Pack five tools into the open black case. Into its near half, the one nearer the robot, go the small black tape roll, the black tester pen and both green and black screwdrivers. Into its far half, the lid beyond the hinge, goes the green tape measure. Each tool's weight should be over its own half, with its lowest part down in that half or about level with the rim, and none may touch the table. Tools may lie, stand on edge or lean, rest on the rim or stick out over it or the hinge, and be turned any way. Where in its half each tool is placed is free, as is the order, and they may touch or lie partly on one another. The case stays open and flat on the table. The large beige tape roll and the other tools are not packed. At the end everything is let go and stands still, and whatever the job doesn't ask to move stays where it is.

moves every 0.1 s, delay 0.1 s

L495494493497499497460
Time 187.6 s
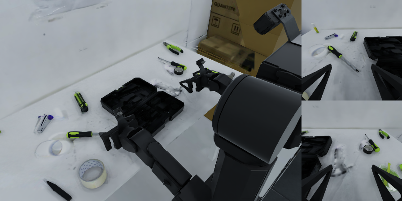C542 R546661471434537566571500571099e639658394 L464660392434536566571502570099e540658299

R502501501 L490488485494498494460
R502501501 L481477477493496493471
L471471471492495494491
L472472475494496498500
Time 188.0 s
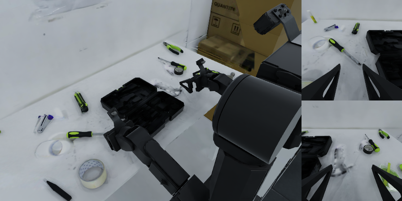C542 R546661471434537566571500571099e639658394 L463660386440553560570499571055e538657298

L474479474494496496500
L476487470492496492500
L473485472493496496500
L472485471493496496500
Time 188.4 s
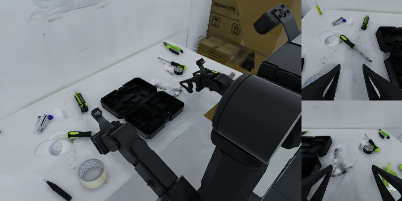C542 R546661471434537566571500571099e639658394 L456656376444566551567499574055e529655296

L475490470492496492500
L473490472492496495500
L472491471492496494500
L474497468492496490500
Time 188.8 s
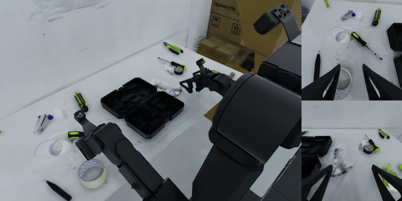C542 R546661471434537566571500571099e639658394 L449654367451576542565500576055e520651293

L473496470493495493500e468479480
L472497469492495493500e465475477
L475501468489497491500
L477501474491497492500
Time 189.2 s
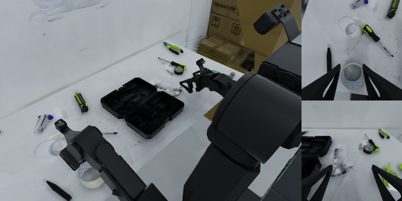C542 R546661471434537566571500571099e639658394 L442654355461587531561499579055e509645286

L477504475493496491500e469471480
L478506473493496491500e465461471
L475506468488497493500
L485502482493498496500
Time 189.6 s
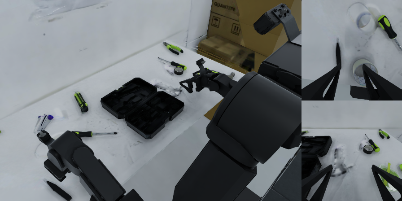C542 R546661471434537566571500571099e639658394 L435657345472594521557498582055e499635279

L490505491496499496500e483479491
L493508491496499495500e483477489
L487506483493498497500
L486501488496498498500
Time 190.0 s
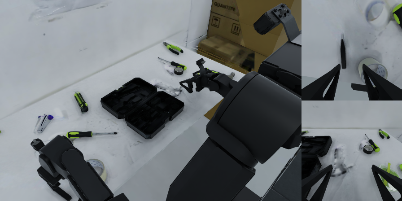C542 R546661471434537566571500571099e639658394 L433661341480597515556499583055e493627274

L492503494498499497500e486480494
L493503493498499498500e484476491
L489499486494500500500
L490499491497499499500
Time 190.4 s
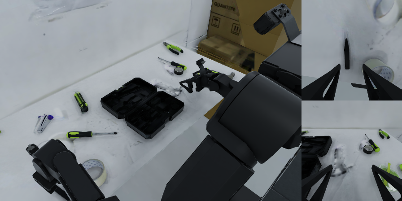C542 R546661471434537566571500571099e639658394 L431663338484598513555498584055e489621272

L493502495498499498500e488482497
L495500495e486477495
L491495491496500502500
L493493496
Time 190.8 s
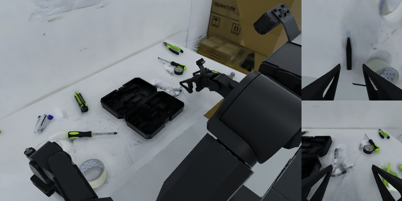C542 R546661471434537566571500571099e639658394 L430665337487599511554498584055e486616271

L496497500
L496497499
L496497499
L496496499
L496497499
L496496499
L496496499
L496496499
L496496499
L496496499
L497497499
L497498498
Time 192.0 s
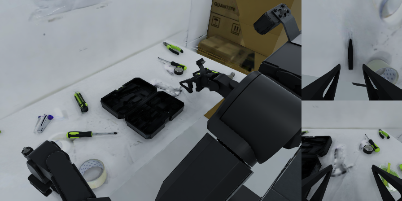C542 R546661471434537566571500571099e639658394 L429664337486598511554499584055e485615271

L498499498
L498499498
L498498498
L498499498
L498499498
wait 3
L497509501
L496517502
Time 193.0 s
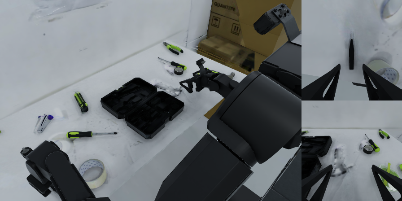C542 R546661471434537566571500571099e639658394 L428664336485598510554499584055e485614271

L499517502e495495503
L502517503e494493502
L502516501
L497512497
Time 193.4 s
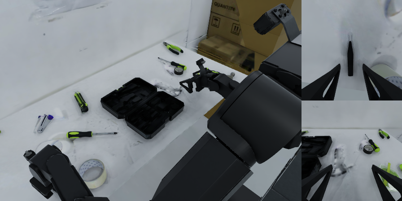C542 R546661471434537566571500571099e639658394 L428670337485598510554499584055e483613272

L499511500
L501508503e495495502
L502508504e495494502
L501507500
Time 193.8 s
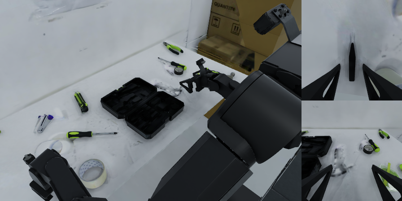C542 R546661471434537566571500571099e639658394 L427673338485598511554499584055e483613273

L498506499
L500508501
L501507502
L503506503e498498502
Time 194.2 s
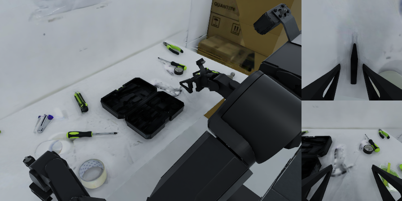C542 R546661471434537566571500571099e639658394 L426675336485598509553500585055e482612273

L503504504e498498502
L503502502
L502502501
L502502501
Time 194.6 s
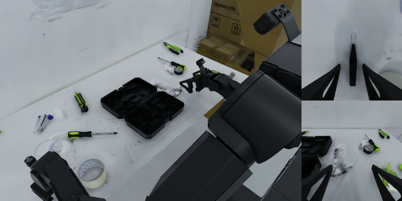C542 R546661471434537566571500571099e639658394 L426676337485598510554500584055e481611273

L502502501
L502502501
L502502501
L502501501
L502502501
L502502501
L502501501
L502502501
L502502501500501499460
L502501501500501499460
L502501502500501499460
L502501503500501499479
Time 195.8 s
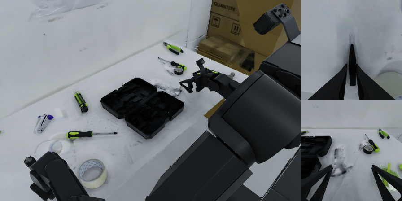C542 R546661471434537566571500571099e639658394 L426676337485598510554500584018e481611273

L503502503500500499486
L502502502501500500486
L502502502501501500486
L503495502
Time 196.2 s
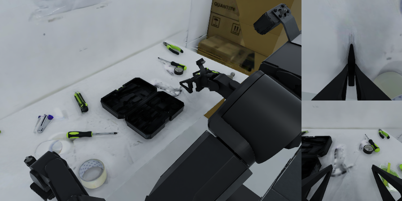C542 R546661471434537566571500571099e639658394 L426676337485598510554500584015e481611273

L503488501
L502475501
L501464502
L502452507
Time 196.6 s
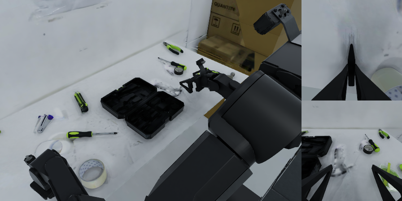C542 R546661471434537566571500571099e639658394 L428672336487599508554500584015e480609272

L504445513e489471494
L502460513503501502490e491477497
L500481505500503503490
L504501502
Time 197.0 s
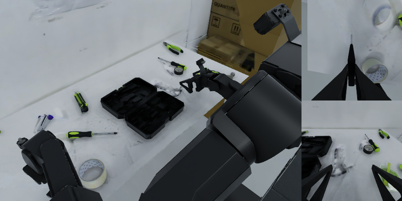C542 R546661471434537566571500571099e639658394 L428656339485598510554500584015e478601270

L505504502
L504503502
L504504502
L504503502
L504503502
L504503502
L504503502
L504503502
L504503502
L503503501
L502502501
L502502501
L502501501
L502501501
L502502501
L502501501
L502501501
L502502501
L502502501
L502502501
L509497508500505499490
L516493516500511499490
L523491525500516500490
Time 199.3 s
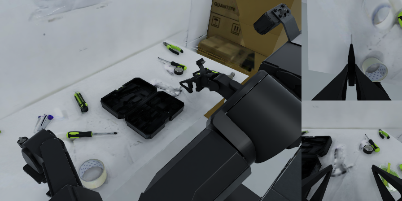C542 R546661471434537566571500571099e639658394 L429656340486599510557500582015e477600270

L525489530501518501490e491489507
L517490526502513502490e490486507
L518492523501514501490
L517492520500515502490
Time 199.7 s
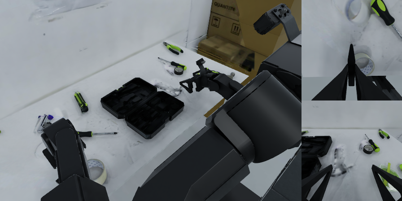C542 R546661471434537566571500571099e639658394 L439655350490599513573498568015e475599273

L514493518500512501490
L517494523501513501490e492493511
L522497529501516501490e490495515
L520496524501514500490
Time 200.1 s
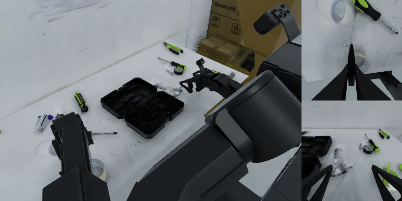C542 R546661471434537566571500571099e639658394 L445654356491599514584500554015e473597275

L519497525502513500490
L523499529501516500490
L521498527502513500490e491498517
L521498528502513500490e490496519
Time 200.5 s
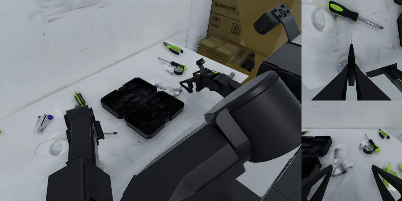C542 R546661471434537566571500571099e639658394 L453654364494599515593499537015e471598280

L522497526500516501490
L516496523501513501490
L523498528502514500490
L523498529502516501490e491499524
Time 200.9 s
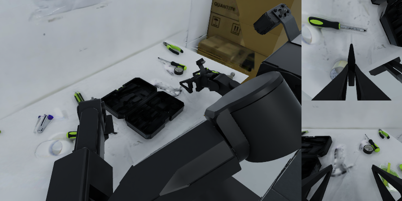C542 R546661471434537566571500571099e639658394 L460655372497599516598499520015e468598287

L520497526502513500490e491494522
L521496526501514500490
L523497528501516500490
L520498526502513500490
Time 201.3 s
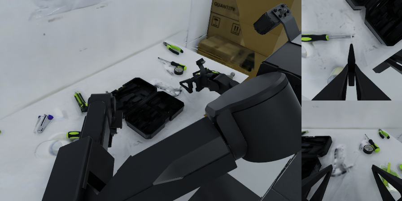C542 R546661471434537566571500571099e639658394 L468655380501599516600499500015e465597294

L519498527502513500490e493496527
L519499526501515501490e492492530
L515497524501512501490
L520498527501513500490
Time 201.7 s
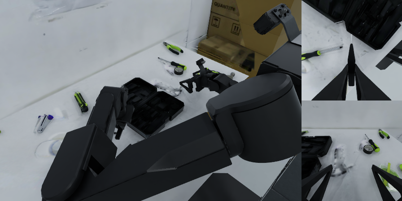C542 R546661471434537566571500571099e639658394 L476655389504598517598500480015e463597304

L520500526500515500490
L515498525501511501490e495491530
L516498527501512501490e495489533
L517499525500516501490
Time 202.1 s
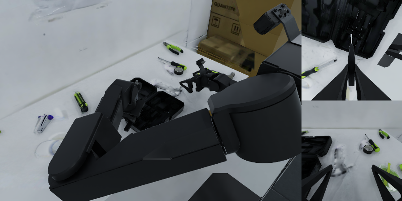C542 R546661471434537566571500571099e639658394 L484656397507598516593499462015e463597314

L517500525501511500490
L521503526501512500490
L519506525500515500490e502493537
L513504524501511501490e501489533
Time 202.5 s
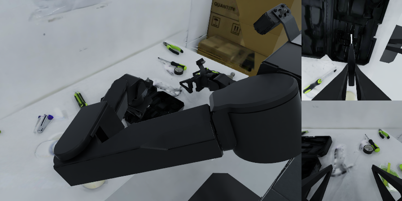C542 R546661471434537566571500571099e639658394 L492658405511598514584498445015e463596324

L510507521501509502490
L508514516500509501490
L510518516499508501490
L508509513500504500490
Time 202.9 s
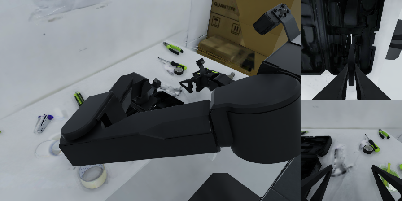C542 R546661471434537566571500571099e639658394 L497662411512598513575499434015e464595334

L503510506
L500513502
L500514502
L505514501
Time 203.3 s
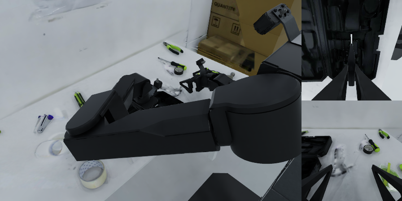C542 R546661471434537566571500571099e639658394 L497665414512598514574501433015e465596338

L506514500
L505513500
L504513500
L505513500
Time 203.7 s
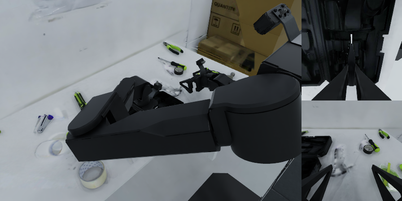C542 R546661471434537566571500571099e639658394 L497668415512598514574501433015e465598338

L506512500
L506509500
L505506500
L505505500
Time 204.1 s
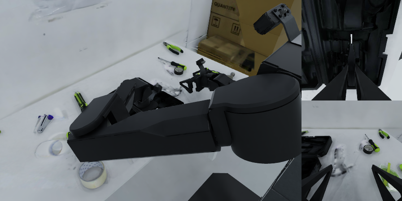C542 R546661471434537566571500571099e639658394 L497670415512598514574500433015e466599339

L505505500
L504504500
L502502500
hold
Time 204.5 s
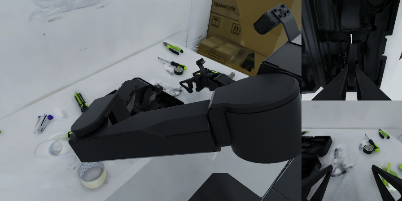C542 R546661471434537566571500571099e639658394 L498671414513598513574500432015e466600339

hold
L500500500500500500514
L500500500500500500514
L500500500500500500513
hold
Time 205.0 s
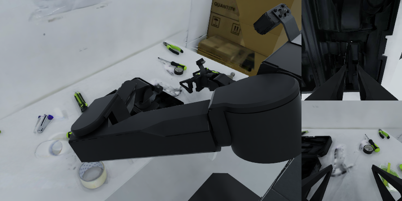C542 R546661471434537566571500571099e639658394 L498671415512598513574500432027e466600339

hold
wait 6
L500492500
L500485500
L496469500501503501500
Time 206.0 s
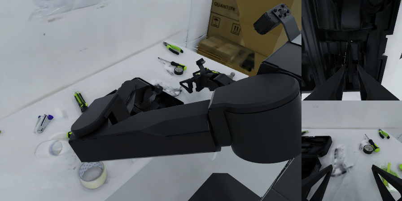C542 R546661471434537566571500571099e639658394 L498671414512598512574499432028e466599339

L491457499501506501500
L475454500502508503500
L458463496502508504500
L454471491500507503500
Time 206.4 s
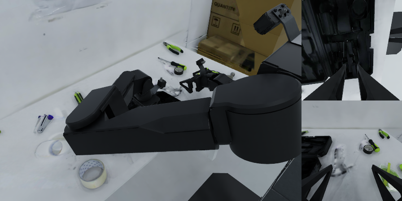C542 R546661471434537566571500571099e639658394 L498660413514599509564498423028e464593340

L450479491499506504500
L450483491500506504500
L449488489500506504500
L462491491500501504500
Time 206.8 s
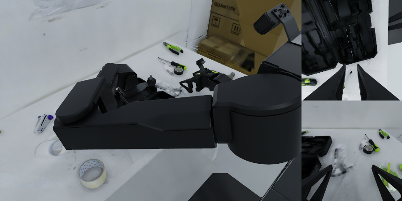C542 R546661471434537566571500571099e639658394 L485655409513599506550499414028e462586337

L461491493500501504500
L460491491500507503500
L450490491500505504500
L464487498502501503500
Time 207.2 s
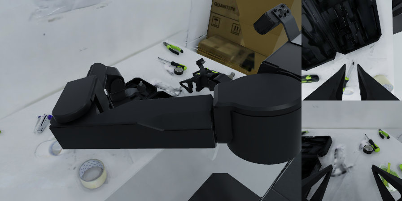C542 R546661471434537566571500571099e639658394 L473656404510599501540497408028e461584336

L467487499503501502500
L462490495502507503500
L459492494502506501500e500503496
L480497498502501497500e499497498
